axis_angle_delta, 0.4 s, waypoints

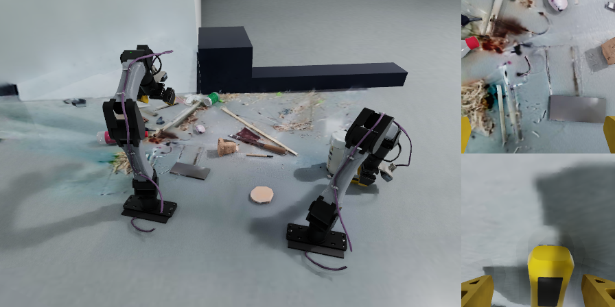R 341 -487 22, 2 21 -98, -100 3 -2, 60. L 282 357 310, 49 -1 -87, 1 -100 1, 93. Camera -698 -183 850, 78 19 -60, 24 -97 -1

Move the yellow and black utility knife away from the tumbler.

right position: -0.7 0.6 -0.6; rotation: 0.51 0.86 -0.03 1.8; gripper: 6.0
